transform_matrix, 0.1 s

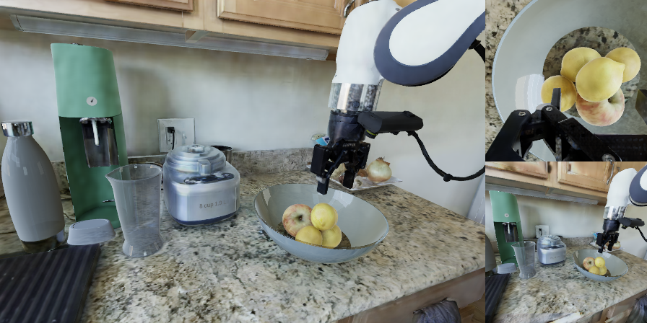R 453 271 160, 0 1 -100, -11 99 1, 77. Camera 97 650 370, 87 -38 -32, -39 -92 5
matrix: -0.994 -0.110 -0.004 0.453 -0.110 0.994 0.013 0.271 0.003 0.014 -1.000 0.160; gripper: 0.077

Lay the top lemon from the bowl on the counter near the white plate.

matrix: -0.995 -0.101 -0.002 0.460 -0.101 0.995 -0.006 0.278 0.003 -0.006 -1.000 0.159
